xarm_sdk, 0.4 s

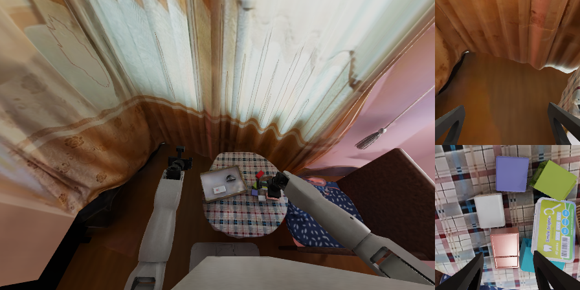R 440 -275 82, 0 4 -100, 98 -18 0, 53. L 599 279 222, 77 6 -63, -3 -99 -14, 89. Base. Camera 158 59 953, 60 0 -80, 0 -100 0
right.set_servo_cartesian([439.6, -274.6, 81.9, -179.7, -2.2, 79.7])
right.set_gripper_position(503)
left.set_servo_cartesian([599.1, 278.6, 222.4, -167.7, -49.8, -11.4])
left.set_gripper_position(845)
base.move(0.0, 0.0, 0.0)

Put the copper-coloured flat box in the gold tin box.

right.set_servo_cartesian([429.4, -274.7, 45.9, -179.6, -1.8, 82.9])
right.set_gripper_position(513)
left.set_servo_cartesian([599.4, 278.6, 222.6, -167.7, -49.8, -11.4])
